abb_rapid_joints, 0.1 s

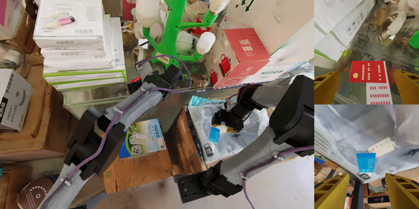R joints -42 116 58 -44 2 -9, 195 -442 -47, -18 10 -98, -53 -85 1, 60. L joints -50 152 129 -44 -49 -60, 460 -102 35, 74 29 -61, 35 -94 -1, 92. Camera 95 -22 615, 37 -20 -91, -23 -97 12
T_ROB_R: MoveAbsJ [-41.6,115.9,57.9,-43.7,2.2,-9.1], vmax, fine, tool0;
T_ROB_R: g_MoveTo 59.7;
T_ROB_L: MoveAbsJ [-50.2,152.3,128.6,-44.1,-48.8,-60.4], vmax, fine, tool0;
T_ROB_L: g_MoveTo 91.9;

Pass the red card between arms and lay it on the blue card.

T_ROB_R: g_MoveTo 59.9;
T_ROB_L: MoveAbsJ [-50.7,151.4,124.4,-40.0,-48.3,-59.1], vmax, fine, tool0;
T_ROB_L: g_MoveTo 93.0;
